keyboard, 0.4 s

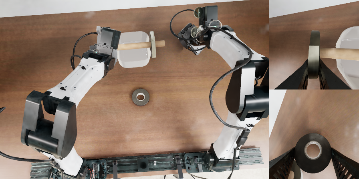R 226 726 473, -16 87 47, 68 44 -58, 76. L -147 683 401, -27 74 62, 96 23 14, 17. Camera 791, -1 95 31, 100 1 0

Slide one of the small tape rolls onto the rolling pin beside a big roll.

R> a25 r7 s14 k5 e7 j9 x41 L> a4 r6 s1 i1 q1 l6 x17
